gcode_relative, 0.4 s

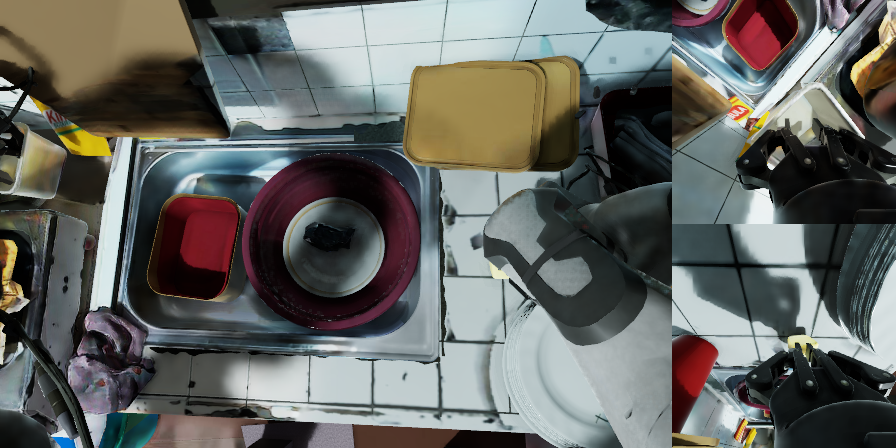R 483 -294 128, 2 32 -95, -100 0 -2, 14. L 609 482 301, 3 2 -100, -66 75 -1, 46. Camera 358 -130 916, 24 15 -96, 2 -99 -14

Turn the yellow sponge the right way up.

T1 G91 G1 X0.0 Y0.0 Z0.0 A0.0 B0.0 C0.0 S0.1
T2 G91 G1 X11.2 Y5.4 Z-56.4 A-0.2 B0.2 C0.0 S62.4
